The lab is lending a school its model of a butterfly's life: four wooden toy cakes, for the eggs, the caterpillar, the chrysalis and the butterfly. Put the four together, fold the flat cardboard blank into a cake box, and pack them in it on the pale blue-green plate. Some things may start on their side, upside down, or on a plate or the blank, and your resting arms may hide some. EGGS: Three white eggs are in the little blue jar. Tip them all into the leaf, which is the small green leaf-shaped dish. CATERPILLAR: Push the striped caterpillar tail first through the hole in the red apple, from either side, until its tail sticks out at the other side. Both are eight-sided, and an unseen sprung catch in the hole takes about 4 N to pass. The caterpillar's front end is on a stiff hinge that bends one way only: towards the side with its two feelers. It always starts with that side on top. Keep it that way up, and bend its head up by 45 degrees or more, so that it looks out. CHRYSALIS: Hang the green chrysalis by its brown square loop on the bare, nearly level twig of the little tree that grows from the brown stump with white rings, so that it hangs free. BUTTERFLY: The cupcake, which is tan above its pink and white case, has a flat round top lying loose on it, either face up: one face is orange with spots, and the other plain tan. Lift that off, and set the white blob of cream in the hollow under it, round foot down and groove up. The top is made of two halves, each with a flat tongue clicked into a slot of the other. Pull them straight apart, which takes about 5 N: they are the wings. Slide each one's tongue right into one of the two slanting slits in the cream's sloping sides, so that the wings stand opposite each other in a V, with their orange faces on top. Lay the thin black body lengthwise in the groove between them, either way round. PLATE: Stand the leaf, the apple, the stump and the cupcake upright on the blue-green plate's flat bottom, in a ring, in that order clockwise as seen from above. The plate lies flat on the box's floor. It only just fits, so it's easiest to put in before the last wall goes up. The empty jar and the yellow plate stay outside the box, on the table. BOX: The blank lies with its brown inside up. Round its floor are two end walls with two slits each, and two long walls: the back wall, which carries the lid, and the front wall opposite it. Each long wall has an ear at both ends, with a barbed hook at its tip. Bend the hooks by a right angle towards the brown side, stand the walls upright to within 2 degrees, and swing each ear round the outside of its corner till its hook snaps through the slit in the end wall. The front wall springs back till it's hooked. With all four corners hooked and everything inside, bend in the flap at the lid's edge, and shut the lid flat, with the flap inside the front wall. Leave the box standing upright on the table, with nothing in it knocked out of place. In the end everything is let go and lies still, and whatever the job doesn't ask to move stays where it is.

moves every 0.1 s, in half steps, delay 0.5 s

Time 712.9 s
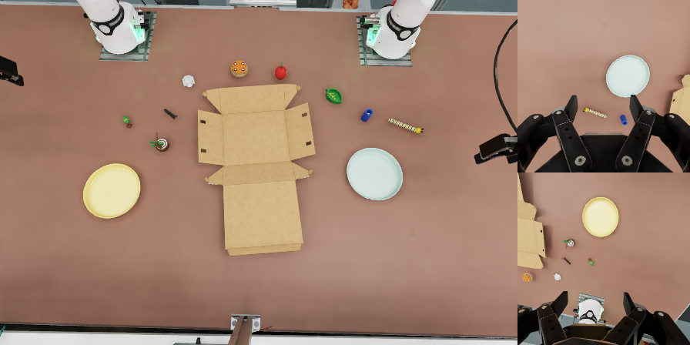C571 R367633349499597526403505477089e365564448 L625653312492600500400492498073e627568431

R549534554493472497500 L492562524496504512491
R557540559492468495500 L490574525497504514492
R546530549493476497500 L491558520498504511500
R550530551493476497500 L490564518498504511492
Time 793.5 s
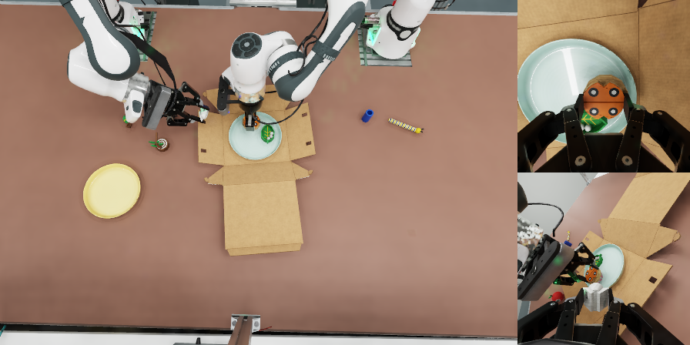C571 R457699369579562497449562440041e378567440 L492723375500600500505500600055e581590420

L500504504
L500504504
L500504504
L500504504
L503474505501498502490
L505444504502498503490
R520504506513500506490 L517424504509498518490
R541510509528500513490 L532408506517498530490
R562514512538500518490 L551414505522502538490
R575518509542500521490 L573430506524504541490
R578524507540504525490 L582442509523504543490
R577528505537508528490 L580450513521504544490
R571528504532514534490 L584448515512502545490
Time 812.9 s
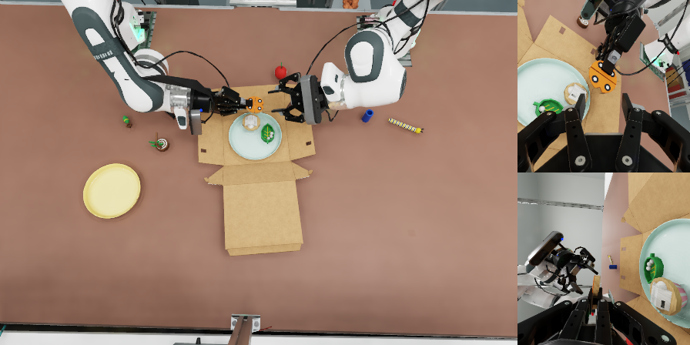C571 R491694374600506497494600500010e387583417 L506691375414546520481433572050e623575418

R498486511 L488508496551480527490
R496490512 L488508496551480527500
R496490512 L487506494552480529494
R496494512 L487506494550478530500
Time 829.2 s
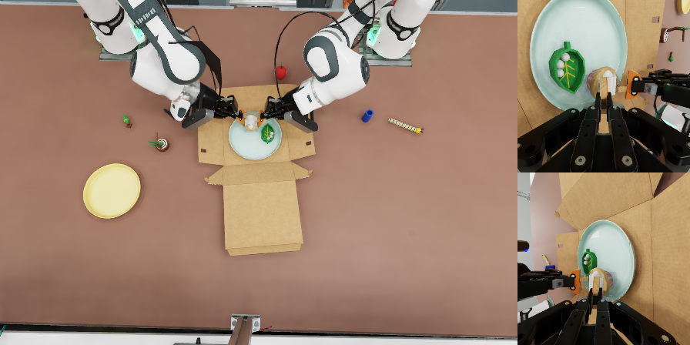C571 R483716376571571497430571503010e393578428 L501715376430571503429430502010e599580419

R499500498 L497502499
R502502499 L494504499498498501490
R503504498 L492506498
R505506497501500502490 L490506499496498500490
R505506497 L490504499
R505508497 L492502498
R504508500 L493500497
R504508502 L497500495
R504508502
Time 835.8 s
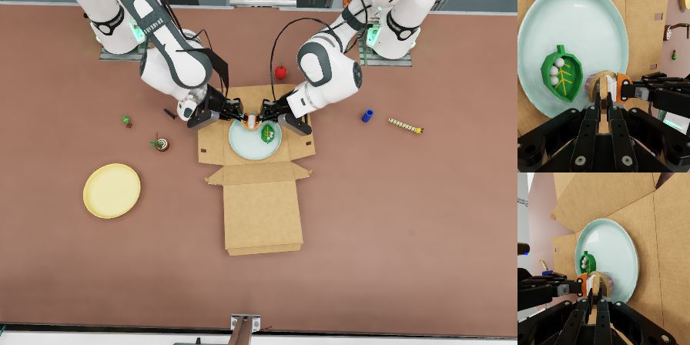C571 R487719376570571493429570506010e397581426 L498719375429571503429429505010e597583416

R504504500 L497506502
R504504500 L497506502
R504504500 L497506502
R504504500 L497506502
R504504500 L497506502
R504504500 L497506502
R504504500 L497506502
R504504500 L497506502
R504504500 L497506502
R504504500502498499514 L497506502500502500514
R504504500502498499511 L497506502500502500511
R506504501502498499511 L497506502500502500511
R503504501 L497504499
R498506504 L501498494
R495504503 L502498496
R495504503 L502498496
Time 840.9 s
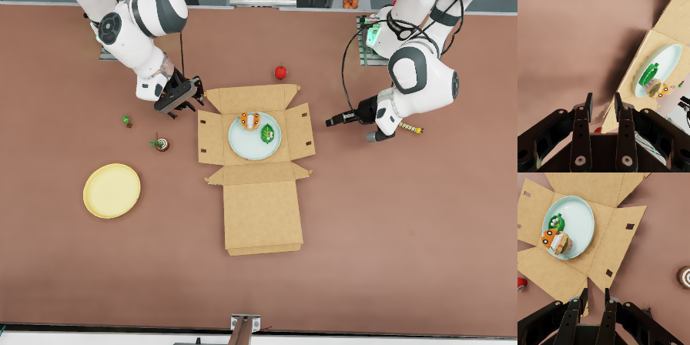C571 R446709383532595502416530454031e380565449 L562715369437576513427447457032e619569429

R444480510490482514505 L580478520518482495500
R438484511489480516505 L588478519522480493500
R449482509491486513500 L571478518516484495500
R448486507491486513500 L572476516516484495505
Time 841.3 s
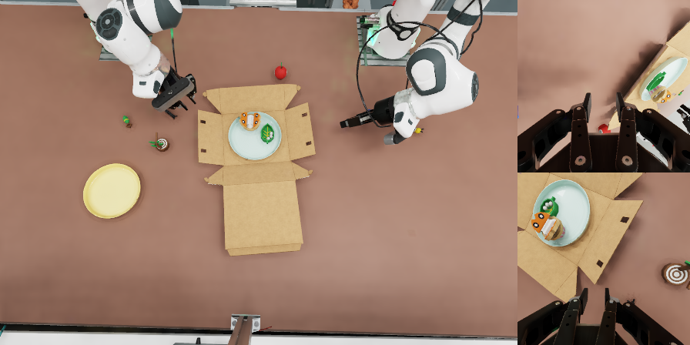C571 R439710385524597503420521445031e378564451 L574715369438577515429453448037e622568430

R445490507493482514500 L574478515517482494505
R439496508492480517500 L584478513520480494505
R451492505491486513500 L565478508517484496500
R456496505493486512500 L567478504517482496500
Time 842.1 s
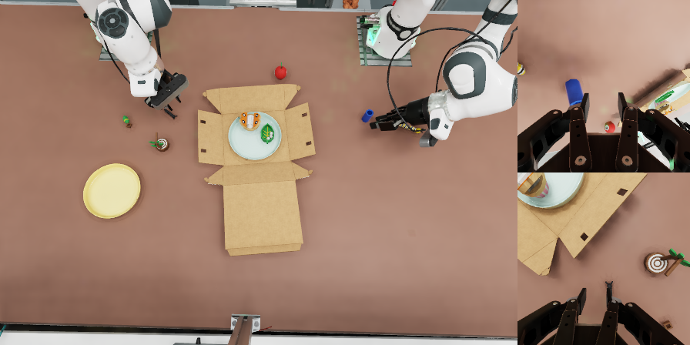C571 R425715388507600503431507428036e376564451 L597715370441579519435467432042e628568431

R493490493 L569500501518484495500
R498486489494502499500 L580506499522482493500
R500486488493502497500 L563506498519484497500
R501486490493502497500 L566508496519484497500
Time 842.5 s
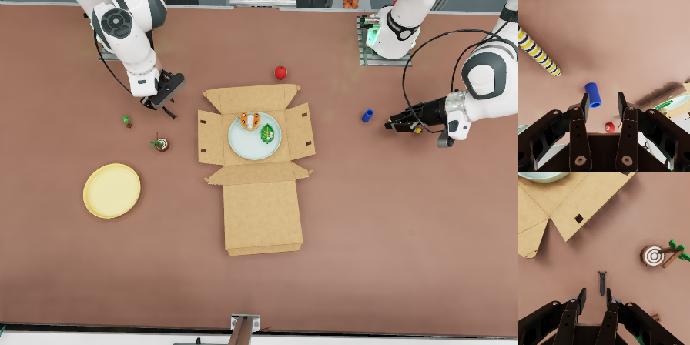C571 R419718390500600503437502422036e376564451 L609714370443580520439475425042e631568430

R501486490493502497500 L564510497518484495500
R500486493 L567510497518484495500
R501488497 L560506497517484496500
R500488500 L539502498513488499500
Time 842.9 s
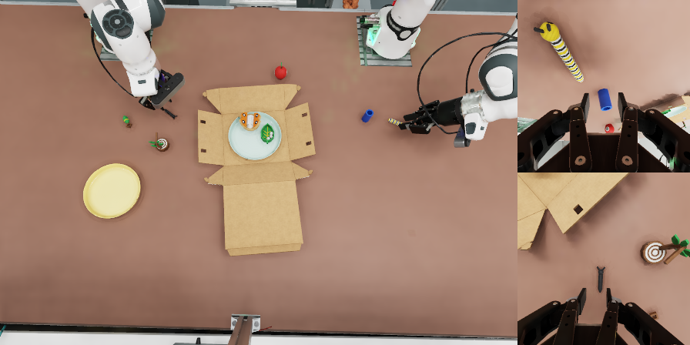C571 R418719390499600503438501421036e376564451 L621715370445580522444483419042e634569429

R499492503 L531500499512490500500
R499494506 L524500501511492498500
R499498506 L523498499511492498500
L522498500509492499500
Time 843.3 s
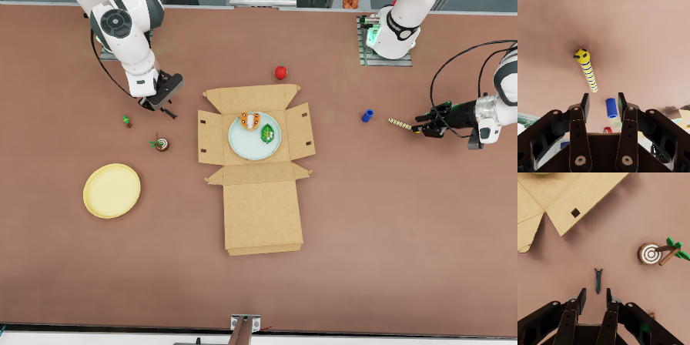C571 R418718389500600501438501422036e375564451 L631717369446581523449491414042e637571425

L519496500510494501500
L517498501510494501500
L517498501509494499500
L517498501507494500500
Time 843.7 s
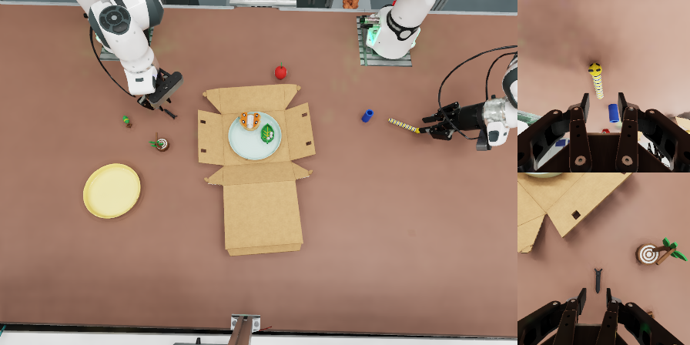C571 R418717389500600500438500422036e375563453 L637718369446581524452495412042e639573423

L511496502507494500500
L505494504506494501500
L500492504506496501500
L498492504506496501500
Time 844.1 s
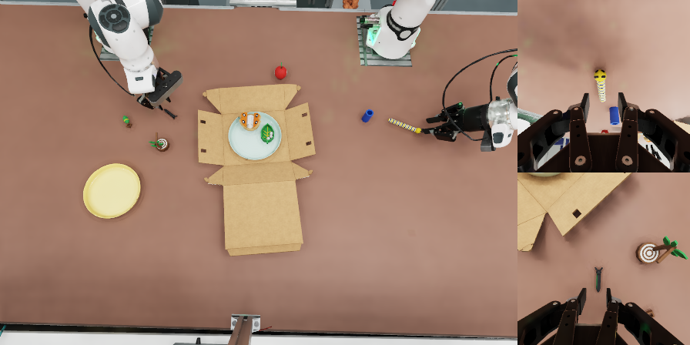C571 R417716389500600500438500422036e375563453 L640719368447581525454498411042e640574421

L497492502
L497492502
L497492502
L499494503
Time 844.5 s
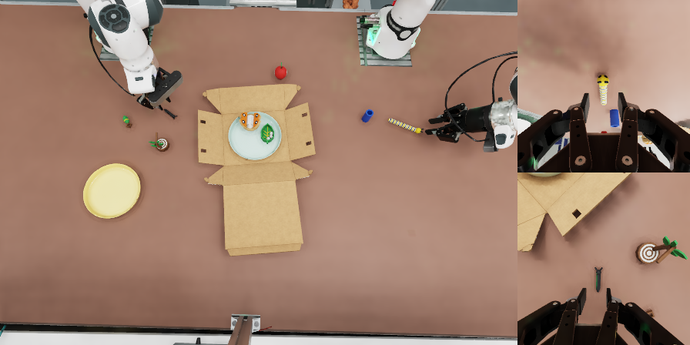C571 R417716389500600500438500422036e375563453 L642720368447581525455499411042e640574421

hold
hold
hold
hold
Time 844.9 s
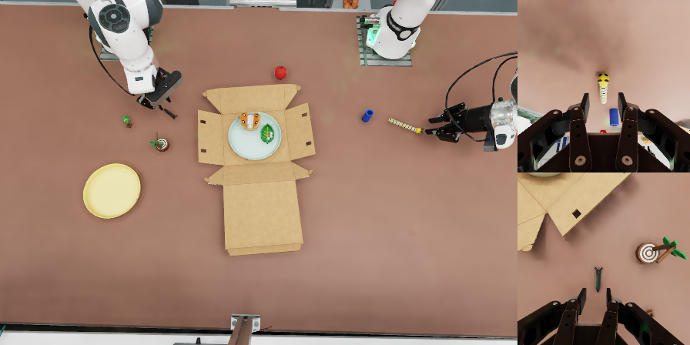C571 R417716389500600500438500422036e375563453 L641719368446580526456500410042e640574421

hold
hold
R502526499 L487518506
R503548498 L474536512
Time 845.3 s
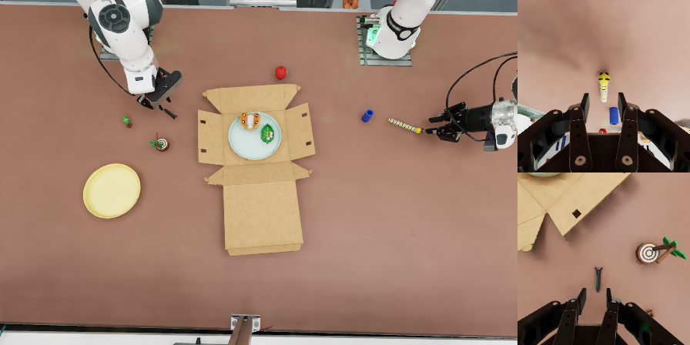C571 R417716389500600500438500422036e375563452 L641719369446580527457501410042e640575420

R502570499501502502500 L461554518
R498582501 L452570521
R496578498 L451570517
R496568493 L454564513494498502500
R494542490 L467544507493498500500
R495522489 L479528501491500501500
R497506492 L486516497491500501500
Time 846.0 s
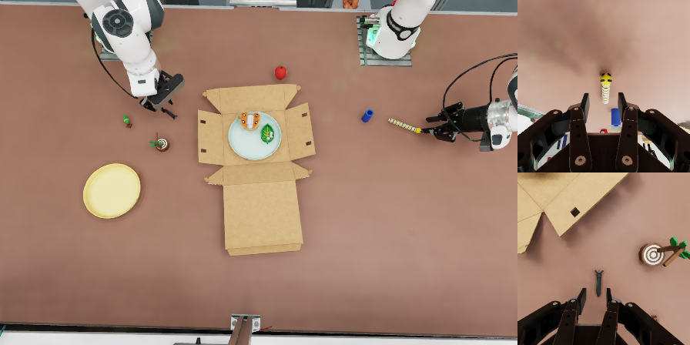C571 R418725390500600499437500422036e378566445 L638724371446579529456503410042e640576418

R496496493 L490510495489500502500
R500500500500500500500 L500500500500500500500
hold
hold
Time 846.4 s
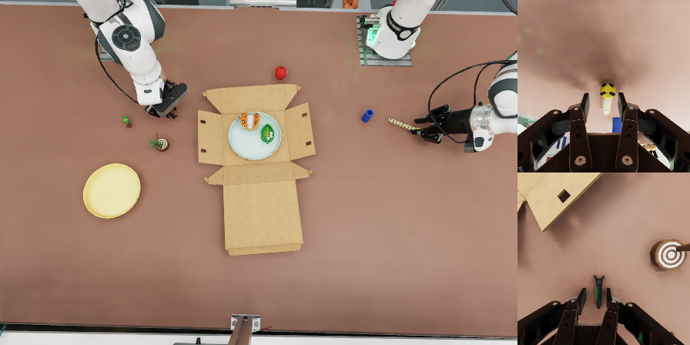C571 R418732390501600501436501423036e380569437 L635729373446579530456505410042e640578415

hold
hold
hold
hold
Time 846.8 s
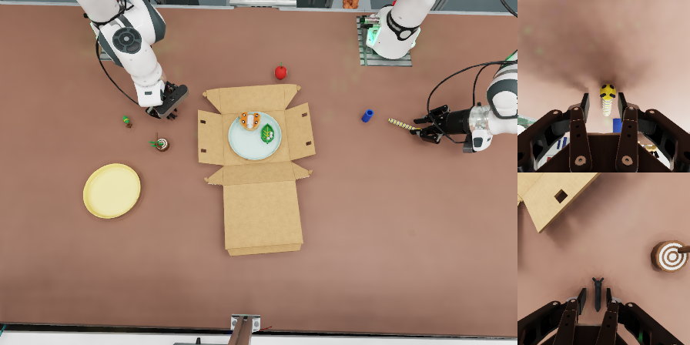C571 R419732389501600501436501423036e380569436 L635729373446579530456504410042e640578415

hold
hold
hold
hold
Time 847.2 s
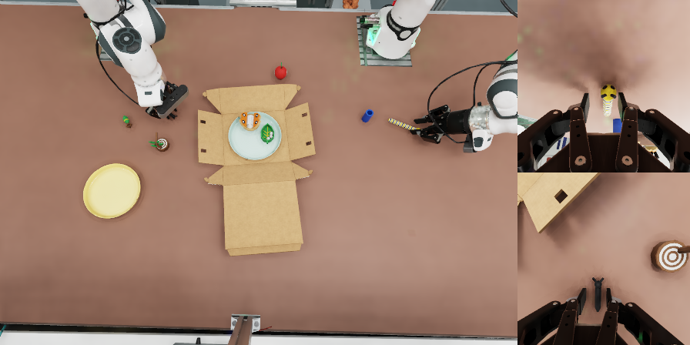C571 R419732389501600501436501423036e380569436 L635729373447579530456505410042e640578415

hold
Le500500500
L500500500e500500500
Le500500500
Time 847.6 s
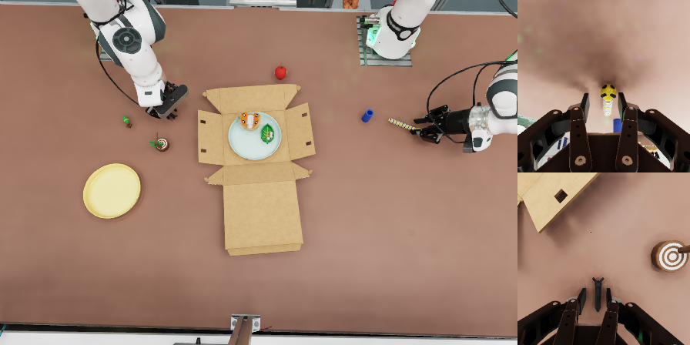C571 R419732389501600501436501423036e380569436 L635729373446579530456505410042e639578415

Le500500500
hold
hold
hold
hold
Re500500500
Re500500500
Re500500500
Re500500500
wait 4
L493506497494500502500
L487510494489500502500
L490510495491500501500
L494512499492500498500
L498510501495500496500
L501510502
L501508502495500496460
L500508500495500496460
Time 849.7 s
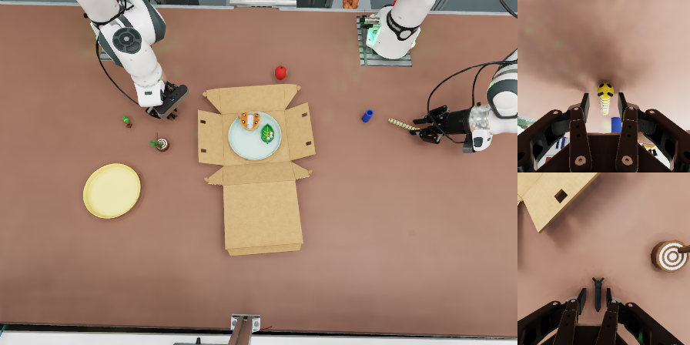C571 R419732389501600501436501423036e380569436 L633729373445578528457501410042e639578415

L498506501496502498460
L498502501499502498474
L500500504499500498486
L500500504499500498486
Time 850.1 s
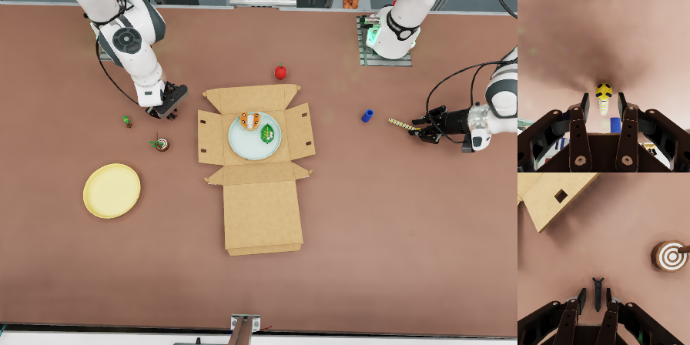C571 R419732389501600501436501423036e380569436 L633730372445579527457501410042e639578415

L500500504499500498486
hold
hold
hold
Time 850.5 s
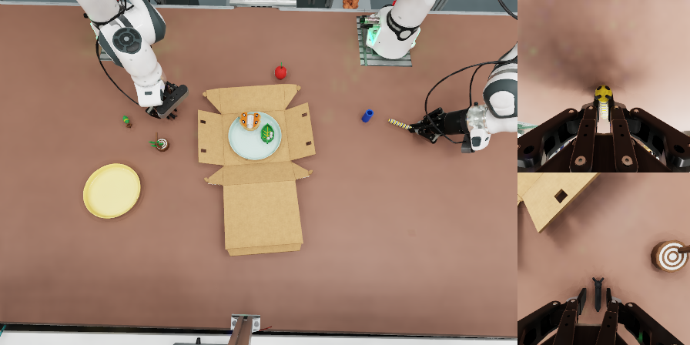C571 R419732389501600501436501423036e380569436 L633731372445579526457500410013e639578415

hold
hold
hold
hold
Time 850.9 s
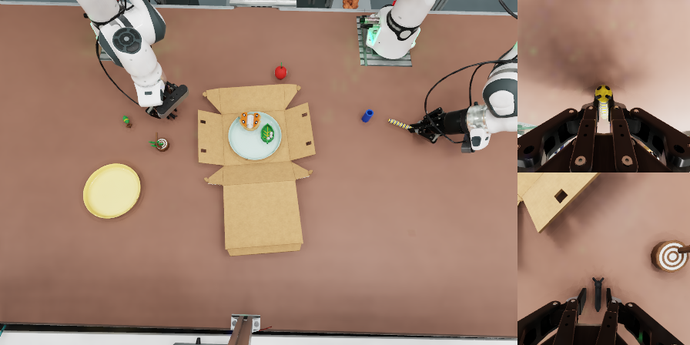C571 R419732389501600501436501423036e380569436 L633731372446580526457500410013e639578415

hold
hold
hold
L499468503
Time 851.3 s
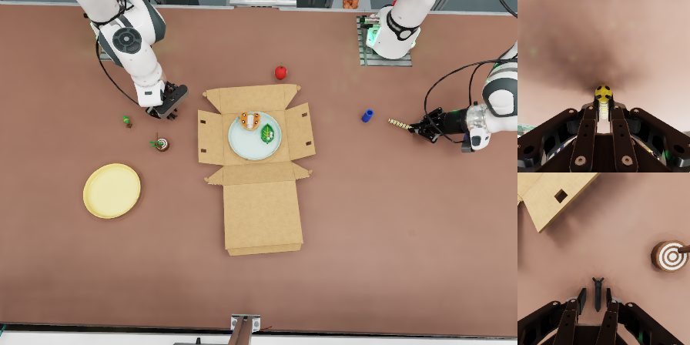C571 R419732389501600501436501423036e380569436 L633731372446580526457500410013e639577416

L499438503
L474406493501496502490
L450378485503492501490
L425390479503488501490
L409414477503488498490
L401440478503486498490
L398458475503484501490
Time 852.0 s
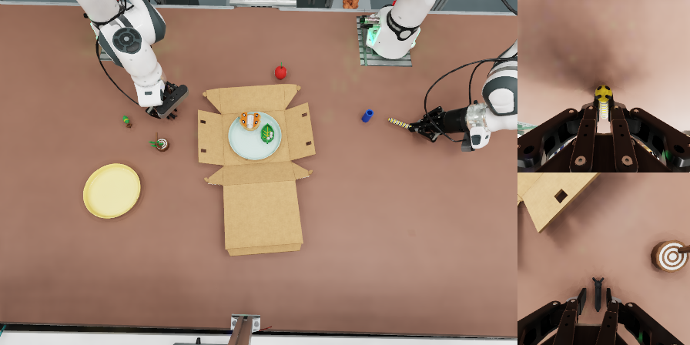C571 R419732389501600501436501423036e380569436 L632728373445580525457499410013e638575419

L401468468503482501490
L406472465502480499490
L405470463502480499490
L404466462502480499490
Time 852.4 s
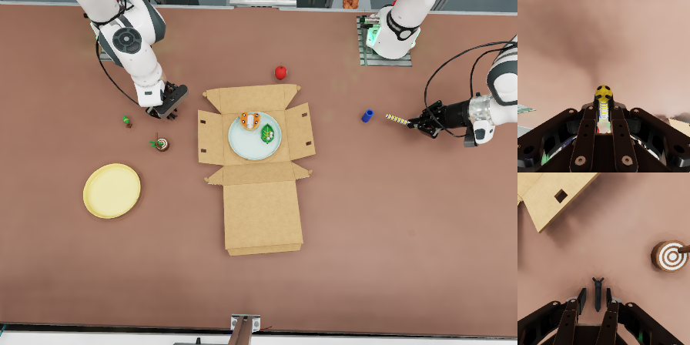C571 R419732389501600501436501423036e380569436 L621716370445580523461499408013e634570427

L402462463500480500490
L401462461500480500490
L400462462501480502490
L401462464501480502490
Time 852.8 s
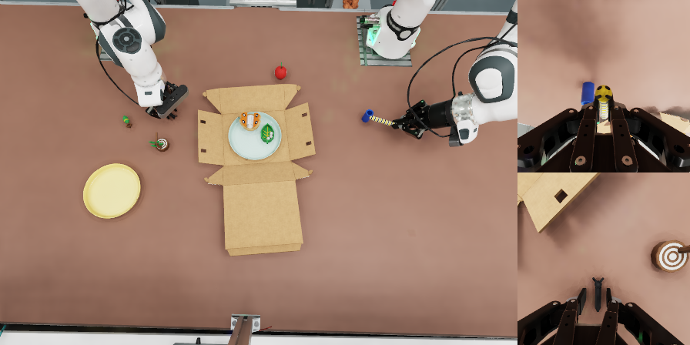C571 R419732389501600501436501423036e380569436 L607715367443580520467500406013e630569429

L400462462501482502490
L399462461501482502490
L398460459501482502490
L395458456499480503490
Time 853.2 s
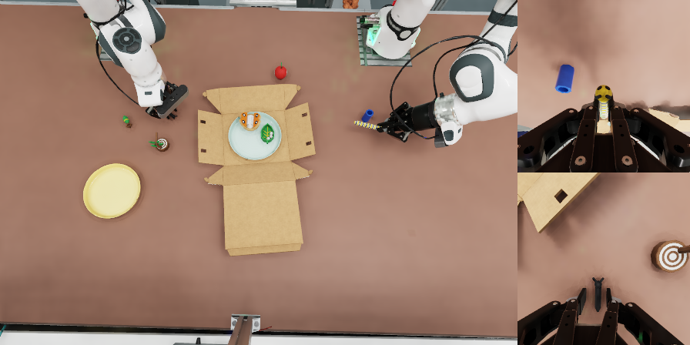C571 R419732389501600501436501423036e380569436 L593713363442580515474500403013e627568430

L393458452500480504490
L399458453500482504490
L416462459500486504490
L426464459502488506490
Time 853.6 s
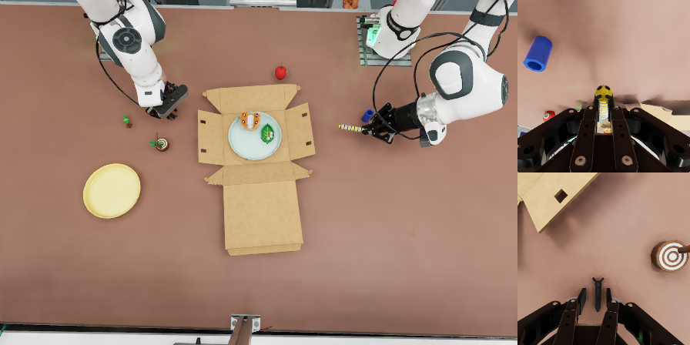C571 R419732389501600501436501423036e380569436 L580711361442581511481500402013e623568431

L435466461502488506490
L437470462502488506490
L440472462502490506490
L444474465503490505490
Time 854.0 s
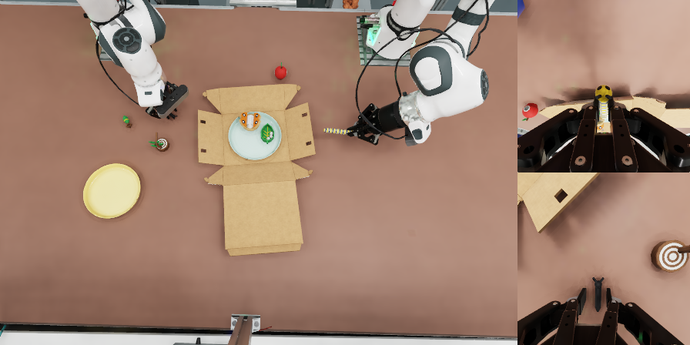C571 R418732390501600501436501423036e380569436 L567709357442581506488500401013e620568432

L448476467503492505490
L450478466503492505490
L451480468503492508490
L448480467503492508490
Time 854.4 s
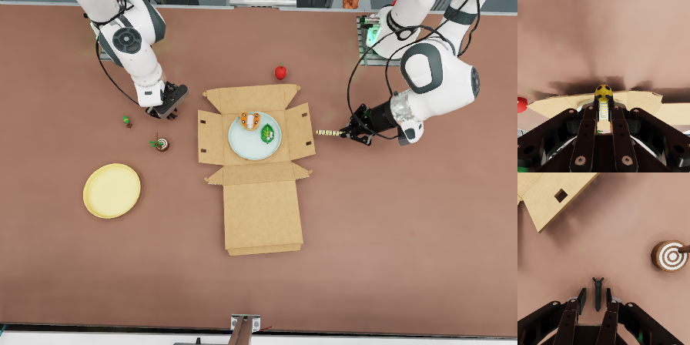C571 R418732390501600501436501423036e380569436 L562707356442581504492499400013e619568432

L452482469503492508490
L457484470503494505490
L462484470503494505490
L464486471503494505490
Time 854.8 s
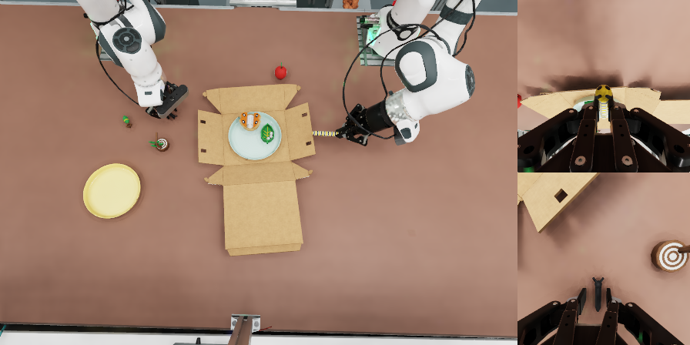C571 R418732390501600501436501423036e380569436 L560706355442582503493499400013e618568433

L467486471504496507490
L467486471504496507490
L469488475503498505490
L478492484503498505490
